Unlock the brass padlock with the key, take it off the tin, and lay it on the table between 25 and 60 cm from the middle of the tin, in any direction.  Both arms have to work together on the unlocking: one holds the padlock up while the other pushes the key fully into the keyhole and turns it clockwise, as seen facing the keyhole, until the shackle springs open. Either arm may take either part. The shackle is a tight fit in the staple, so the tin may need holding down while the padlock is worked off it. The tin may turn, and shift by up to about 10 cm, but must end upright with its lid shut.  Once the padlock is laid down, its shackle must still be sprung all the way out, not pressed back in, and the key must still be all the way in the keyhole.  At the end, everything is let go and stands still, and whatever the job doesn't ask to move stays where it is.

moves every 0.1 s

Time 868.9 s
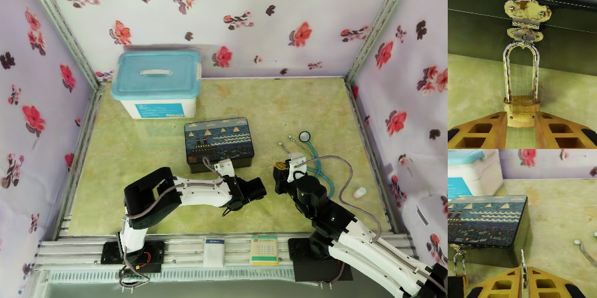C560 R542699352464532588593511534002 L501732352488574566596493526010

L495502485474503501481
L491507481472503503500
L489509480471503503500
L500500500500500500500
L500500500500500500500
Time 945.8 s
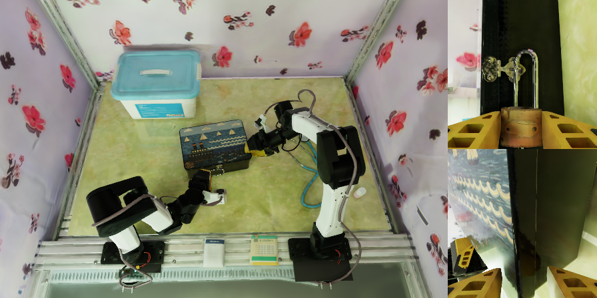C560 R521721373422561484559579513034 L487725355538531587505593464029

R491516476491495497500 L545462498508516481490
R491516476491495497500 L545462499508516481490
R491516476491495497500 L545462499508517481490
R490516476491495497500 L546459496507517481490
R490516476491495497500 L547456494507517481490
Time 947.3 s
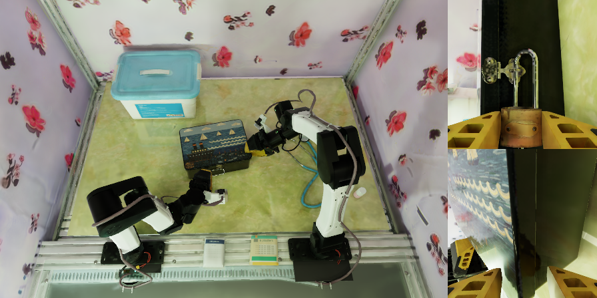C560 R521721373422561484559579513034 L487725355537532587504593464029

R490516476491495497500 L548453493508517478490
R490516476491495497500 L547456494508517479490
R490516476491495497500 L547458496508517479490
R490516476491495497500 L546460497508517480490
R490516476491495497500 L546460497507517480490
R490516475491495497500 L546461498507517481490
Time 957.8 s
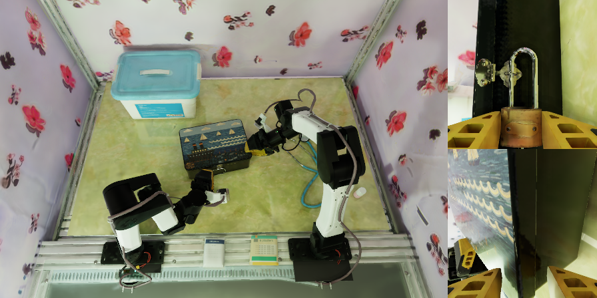C560 R521721374423561484560579515034 L488727356536528589508594467029

R474517451482489502500 L562481486504527489490
R474517451482489502500 L562482486504527490490
R474517450481489502500 L561482485503527490490
R474516450481489502500 L561482485502527490490
R474517450481489502500 L561482485502527491490
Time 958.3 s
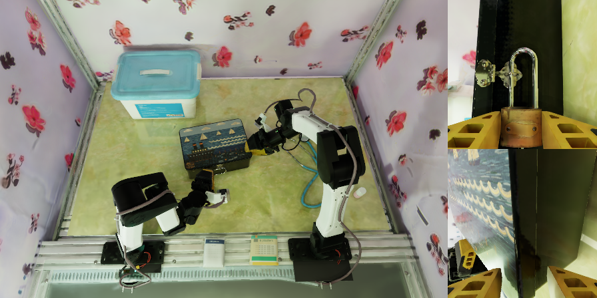C560 R521721374423562485560579515034 L489727356536525590509595470029

R474517450481489502500 L561482485501528491490
R474517450481489502500 L561482485501528491490
R474517450481489502500 L561482485501527491490
R474517450481489502500 L561482485501527491490
R474517450481489502500 L561482485501527490490
R474517450481489502500 L561482485501527490490
R474517450481489502500 L561482485501527490490
R474516450481489502500 L560482485501527491490
R474517450481489502500 L560483486500527491490
R474517450481489502500 L561483486500527492490
R474517450481489502500 L561483486500526492490
R474517450481489502500 L562482486500526492490
R474516450481489502500 L562481487500526492490
R474517450481489502500 L563481487500527492490
R474517450481489502500 L563481487500527491490
R474517450481489502500 L564481487500527491490
R474517450481489502500 L564481487500527491490
R474517450481489502500 L565481487500527491490
R474517450481489502500 L565480487500527491490
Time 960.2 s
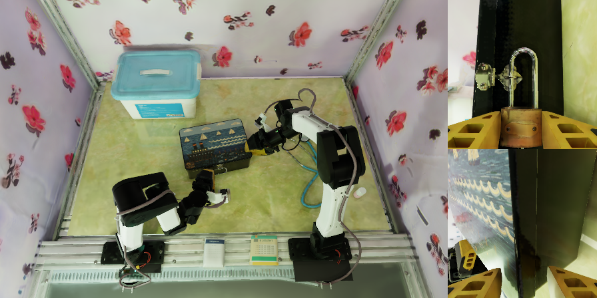C560 R521721374423562485560579515034 L489727356536525590508595470029

R474516450481489502500 L566480487500527491490
R474517450481489502500 L566480487500527491490
R474517450481489502500 L566480486500527491490
R474517450481489502500 L567480486500527490490
R474517450481489502500 L566480486500527490490
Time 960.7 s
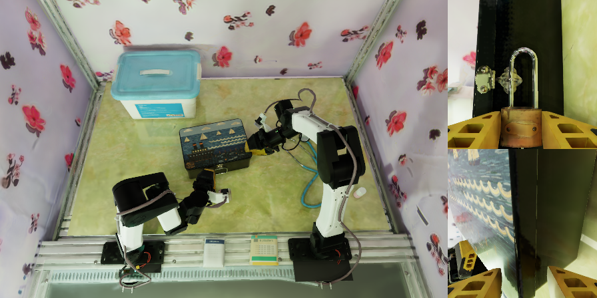C560 R521721374423562485560579515034 L490727357535525590508595470029

R474517450481489502500 L566480486500527490490
R474517450481489502500 L565480486500527490490
R474516450481489502500 L565480486500527490490
R474517450481489502500 L564480486500527490490
R474517450481489502500 L564480486500527490490
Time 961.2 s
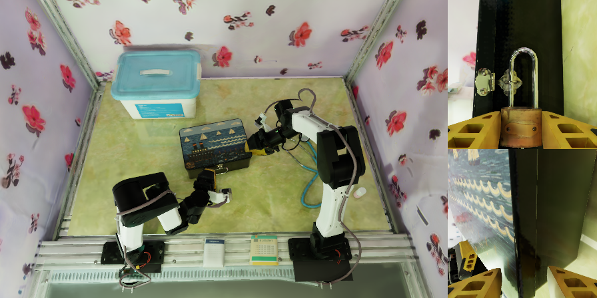C560 R521721374423562485560579515034 L490727357535525590507595470029

R474517450481489502500 L564480486500527490490
R474517450481489502500 L563480486500527490490
R474517450481489502500 L563480486500527490490
R474517450481489502500 L563480486500527490490
R474517450481489502500 L562480485500527490490
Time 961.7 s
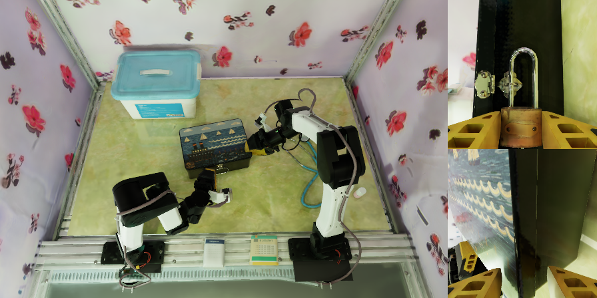C560 R521721374423562485560579515034 L491727357535526590507595470029

R474517450481489502500 L562480485500527490490
R474517450481489502500 L562480485500527490490
R474517450481489502500 L561480485500527490490
R474516450481489502500 L561481485500527490490
R474517450481489502500 L561481485500527490490
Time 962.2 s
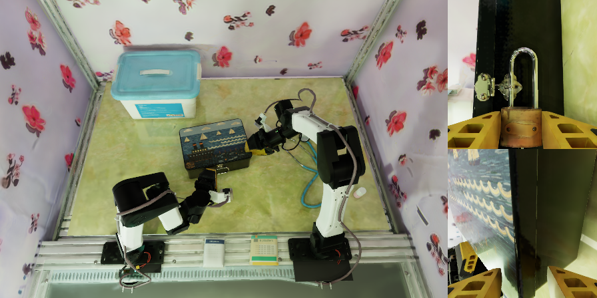C560 R521721374423562485560579515034 L491727357536526590507595470029

R474517450481489502500 L560480485500527490490
R474517450481489502500 L560480485500527490490
R474517450481489502500 L559481485500527490490
R474517450481489502500 L559481485500527490490
R474517450481489502500 L559481484501527490490
R474517450481489502500 L558481484501527490490
R474516450481489502500 L558480484501527490490
R474517450481489502500 L557481484500527490490
R474517450481489502500 L557481484500526489490
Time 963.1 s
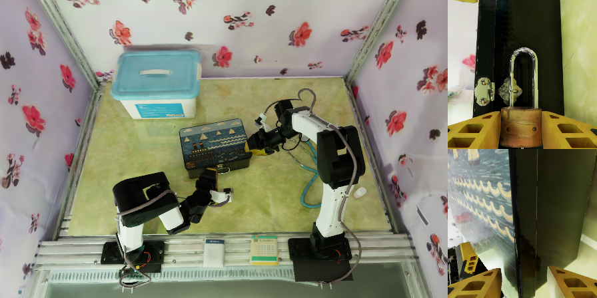C560 R521721374423562485560579515034 L492727357536526590507595470029

R474517450481489502500 L557481484500526489490
R474517450481489502500 L558481484500526489490
R474517450481489502500 L559481484500526489490
R474517450481489502500 L559481485500526489490
R474516450481489502500 L560481485500526489490
R474517450481489502500 L560481485500526489490
R474517450481489502500 L561480485500526489490
R474517450481489502500 L561481485500526489490
R474517450481489502500 L562481485500526489490
R474517450481489502500 L562481485500526489490
R474517450481489502500 L563481485500526490490
R474517450481489502500 L563481485500526490490
R474517450481489502500 L563481486500526489490
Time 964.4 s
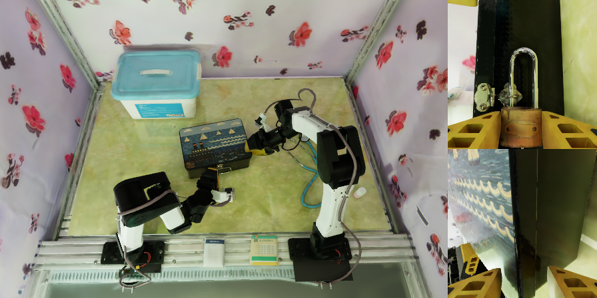C560 R521721374423562485560579515034 L493727357536526590507595470029

R474517450481489502500 L563481486500526489490
R474517450481489502500 L563481485500526489490
R474516450481489502500 L563481486500526489490
R474517450481489502500 L564481486500527489490
R474517450481489502500 L565480486500527489490
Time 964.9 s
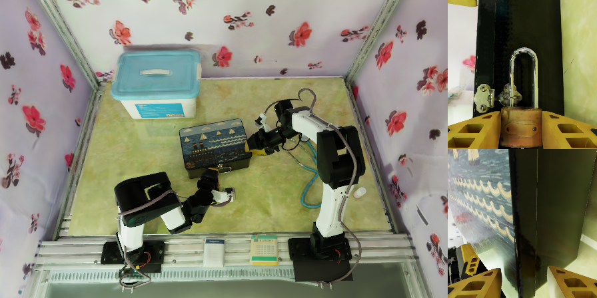C560 R521721374423562485560579515034 L493727357535526590506595470029

R474517450481489502500 L565480486500527489490
R474516450481489502500 L565481486500527489490
R474516450481489502500 L565481486500527489490
R474516450481489502500 L565480486500527489490
R474517450481489502500 L564481486500527489490
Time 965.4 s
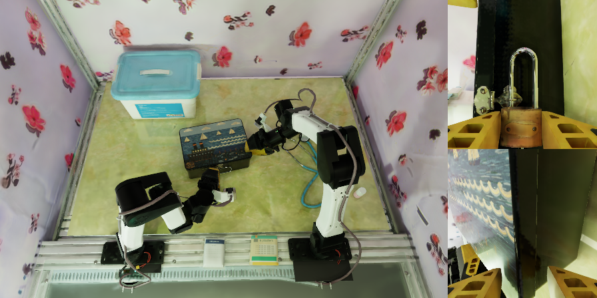C560 R521721374423562485560579515034 L494727358535525590507595471029

R474517450481489502500 L564481486500527489490
R474517450481489502500 L563480485500527489490
R474517450481489502500 L563481485500527489490
R474516450481489502500 L563481486500527489490
R474517450481489502500 L563480485500527489490
R474517450481489502500 L563480485500527489490
R476516452482490502500 L559477486501525488490
R478515455483491502500 L554474486502524487490
R479515457484491501500 L551471486503523486490
R481514460485492501500 L547468485503522485490
R482513462485492501500 L547466482503522485490
R484513464486493501500 L546464479503522485490
R484513465486493501500 L546464479503522485490
R483513464486493501500 L546462479503522485490
R483513465486493501500 L546459478503522484490
R484513465486493500500 L546459479504522484490
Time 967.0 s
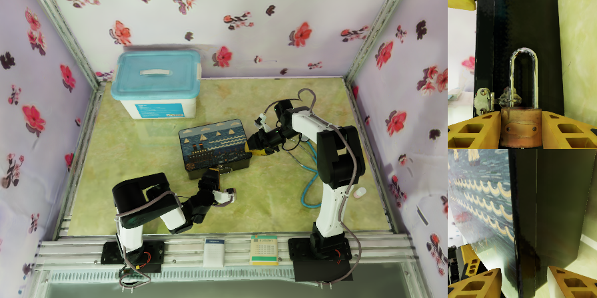C560 R521721374423562484560579516034 L494727357535527590505595469029

R484513465486493500500 L547456479504522483490
R484513466486494500500 L547454480505522482490
R484513466486494500500 L547453480505522481490
R484513467486494500500 L547452481505521480490
R484513467486494500500 L547452482505521480490
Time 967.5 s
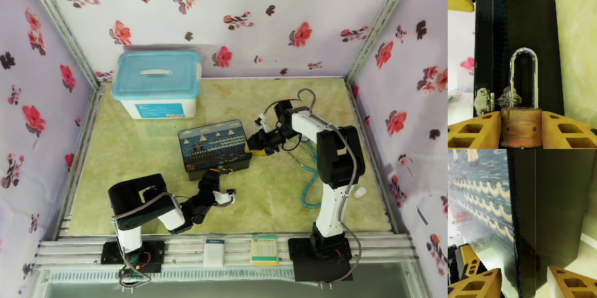C560 R521721373423562484560579516034 L494726356535528589504595468029

R484513467486494500500 L547452482505521480490
R484513467487494500500 L547452482506521480490
R484513468487494500500 L547452483506521480490
R484513468487494500500 L547453483506521480490
R484513468487494500500 L547453483506521480490
R484513468487494500500 L547453483506521480490
R484513468487494500500 L547452483506521480490
R487514471488495500500 L537463487504516484490
R490514474489496499500 L526474491503511489490
R490514474489496499500 L526475491503511489490
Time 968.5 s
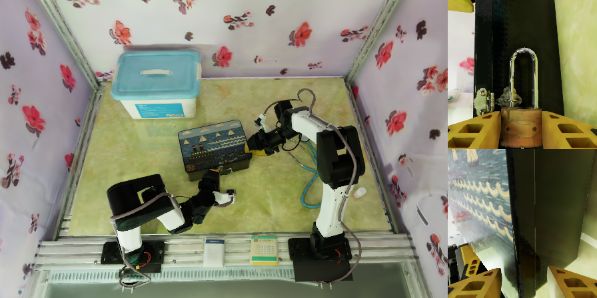C560 R521721373423562484560579515034 L494726356535529589504595468029

R493514477490497498500 L517481493502506492490
R496515481491497497500 L507488496502501495490
R497515483492498496500 L502489497502499497490
R499515485493498496500 L498490498502498498490
R500515485493499496500 L500488497503498497490
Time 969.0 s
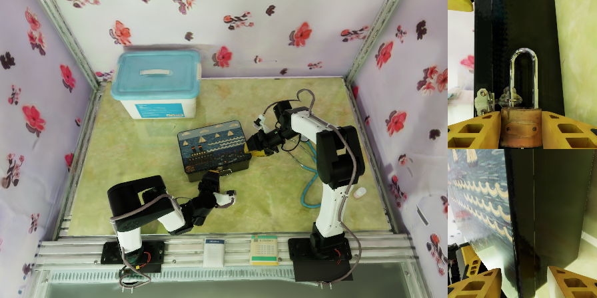C560 R521721373423561483559579515034 L494726355533529590503595469029

R500515486493499496500 L501485496503499497490
R500515486493499496500 L505481495504500496490
R501515487493499495500 L508478495504502494490
R500515487493499496500 L516471495504505491490
R500515487494499496500 L524466494505509488490
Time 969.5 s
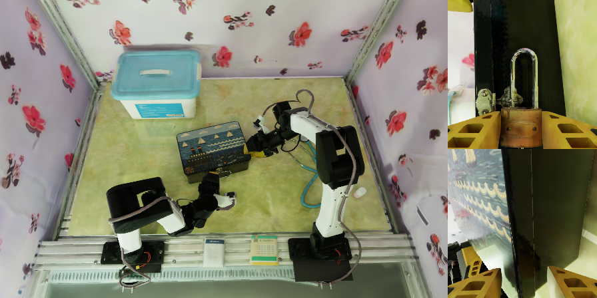C560 R520721372423561482559580514034 L493726353531529590501595469029

R500515488494499496500 L524466494505509487490
R499514487493498496500 L530461494505511485490
R498514485493498496500 L534458492505513483490
R497514485493498497500 L538455492506514481490
R496514484493498497500 L540453491506515480490
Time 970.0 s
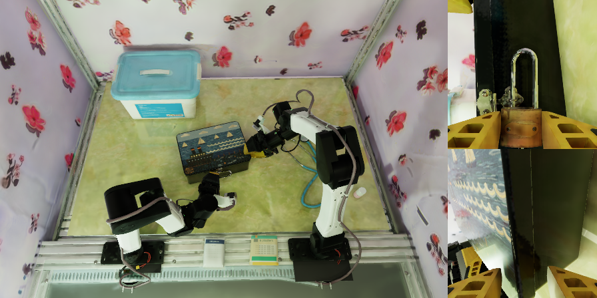C560 R520721371423561481559580514034 L493726353532529590500595469029

R496514484493498497500 L541452491506515479490
R495514483492497497500 L544451491506516479490
R495514482492497497500 L546449490506517478490
R494514482492497498500 L548447489506518477490
R494514482492497498500 L548447489506518477490
R493514481492497498500 L551446488506519476490
R493514481492497498500 L551446488506519476490
R493514481492497498500 L550446488506519476490
R493514481492497498500 L550446488506519476490
R493514481492497498500 L550446488506519476490
R493514481492497498500 L550446488506519476490
R493514481492497498500 L550446488506519476490
R493514481492497498500 L550446489506519476490
R493514481492497498500 L550446488506519476490
R493514481492497498500 L550446488506519476490
R493514481492497498500 L550446488506519476490
R493514481491497498500 L550446488506519476490
R493514481492497498500 L550446488506519476490
R493514481492497498500 L550446488506519476490
R500500500500500500500 L500500500500500500490
hold
R500500499 L502498499
R500499499 L503498499
R501498499 L503498499
R502498499 L503498499
R502497499 L503498499
R503496499 L503498499
R503496499 L503498499
R504504496498499497500 L494499502502496497490
R505511493497499494500 L486499505503490494490
R507519491496498492500 L489498503504491492490
R508526488495498489500 L492497501504492489490
R508525488495498489500 L492497501503493491490
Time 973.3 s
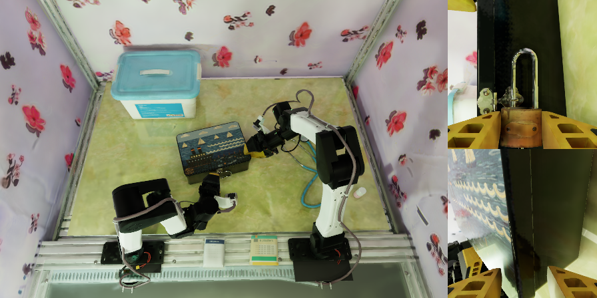C560 R520721371423561481559580514034 L494726352530525592504596472029

R508524488494498490500 L496492500503495490490
R508524488494498490500 L499489499503496490490
R508524489494498490500 L499488499502497490490
R508524489494499490500 L500485499503498490490
R508524489494499490500 L501483500503499490490
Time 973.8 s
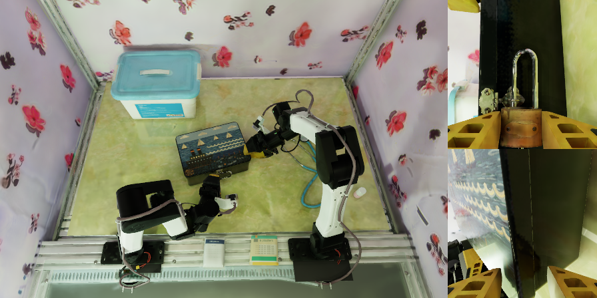C560 R520721371423560480559580515034 L494726352529524593505596474029

R508524490495499490500 L501482500503499490490
R508524490495499490500 L502480500503499491490
R508524490495499490500 L503477500503500491490
R508524490495499490500 L503477500503500491490
R508524490495499490500 L503476501503500491490
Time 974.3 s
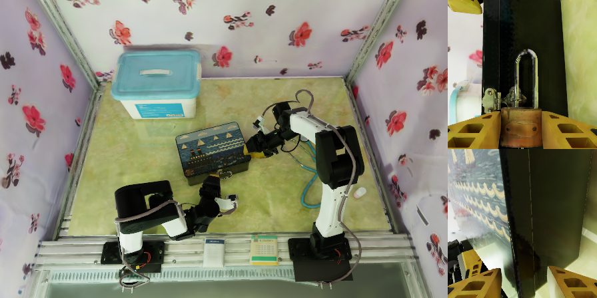C560 R520721371423560480559580515034 L494725351529524593505596474029

R508524490495499490500 L502475502503500492490
R508524490495499490500 L502477502503500492490
R508524490495499490500 L502478503503500492490
R509524490495499490500 L502479503503500491490
R509524490495499490500 L502479503503500491490
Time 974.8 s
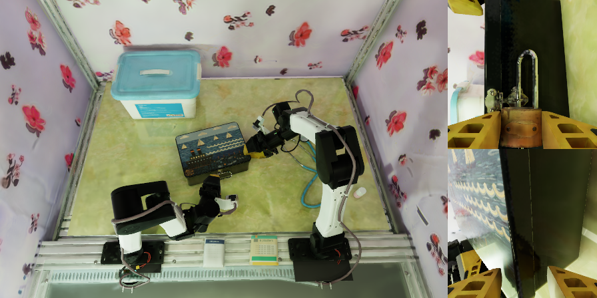C560 R520721371423560480559580515034 L494725351529524592504596473029

R509524490495499490500 L502479503504500491490
R509524490495499490500 L502479503504500491490
R509524490495499490500 L502479503504500491490
R508524490495499490500 L502479503503500491490
R509524490495499490500 L502480503503499491490
R509524490495499490500 L503482503503499491490
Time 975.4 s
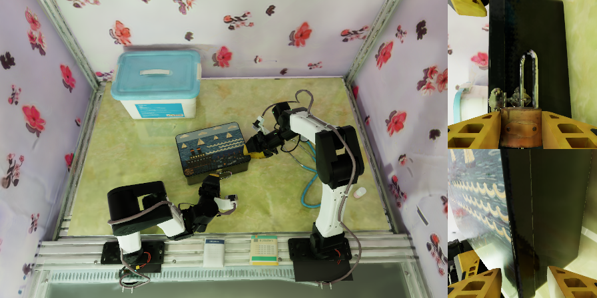C560 R520721371423560480558580515034 L494723351530524592503597474029

R509524490495499490500 L503484504503499491490
R509524491495499490500 L503486503502499491490
R509524490495499490500 L503487503502499492490
R509524490495499490500 L503488503502499492490
R509524491495499490500 L503490503502499493490
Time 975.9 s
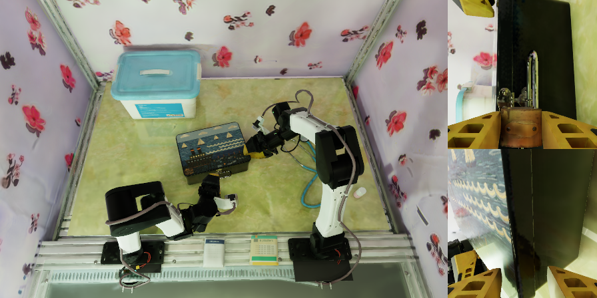C560 R520721371423560480558580514034 L494722351531522592505597475029

R509524491495499490500 L503491503502499493490
R509524491495499490500 L503491503502499493490
R509524490495499490500 L503491503501499494490
R509524490495499490500 L503492503501499494490
R509524491495499490500 L503492503501499494490
R509524491495499490500 L503492503501499494490
R509524490495499490500 L503493503501499494490
R509524490495499490500 L503493503501499494490
R509524491495499490500 L503493503501499495490
R509524491495499490500 L503493503501499495490
